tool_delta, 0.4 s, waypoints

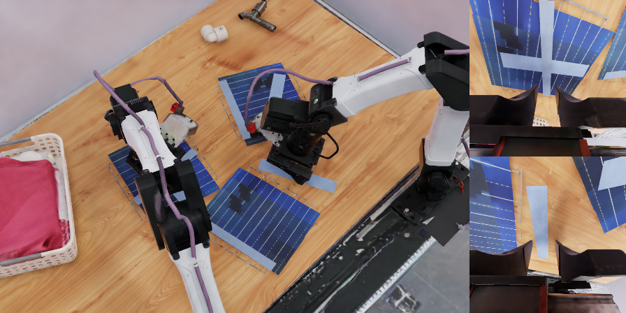R 148 1163 698, -21 97 10, 36 -2 93, 52. L -182 1150 666, 18 97 16, 74 -2 -68, 38. Camera 1186, 0 85 53, 100 0 0

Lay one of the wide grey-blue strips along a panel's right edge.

R500494520502502499501 L495500528500501501499
